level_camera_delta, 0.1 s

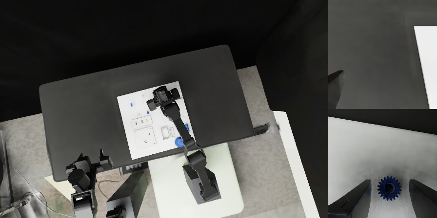R -19 1172 245, -23 85 48, 90 0 43, 33. L -328 935 -71, -18 65 74, 97 -1 24, 86. Camera 1203, 0 99 14, 100 0 0

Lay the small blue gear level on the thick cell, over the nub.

R500506500500501500502 L500500500500500500501
